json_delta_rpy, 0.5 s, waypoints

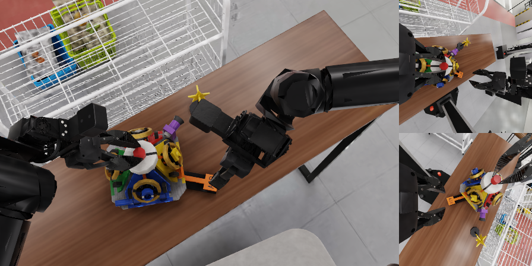R 348 -120 174, 14 23 -96, 50 -86 -14, 49. L 466 24 225, -23 -63 -74, -94 34 0, 26. Camera 152 51 1089, 31 -18 -93, -51 -86 0

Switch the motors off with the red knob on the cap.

{"right": {"position": {"x": 0.1, "y": 0.0, "z": 0.0}, "rotation": {"roll": 0.0, "pitch": 0.1, "yaw": 0.1}, "grip": 0.51}, "left": {"position": {"x": 0.8, "y": -0.4, "z": 5.2}, "rotation": {"roll": -0.4, "pitch": -0.2, "yaw": -0.3}, "grip": 0.09}}
